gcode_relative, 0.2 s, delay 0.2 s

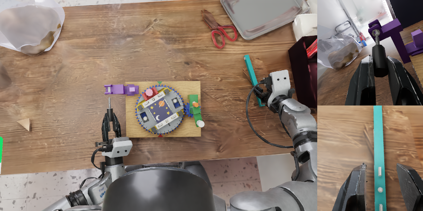R 327 -341 38, 70 10 -71, 14 -99 0, 34. L 234 139 122, 99 7 10, 11 -88 -46, 16. Camera 106 9 737, 24 -1 -97, -5 -100 0

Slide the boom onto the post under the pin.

T1 G91 G1 X2.8 Y1.5 Z-5.3 A0.0 B0.0 C0.0 S33.6
T2 G91 G1 X0.0 Y0.0 Z0.0 A0.0 B0.0 C0.0 S0.0
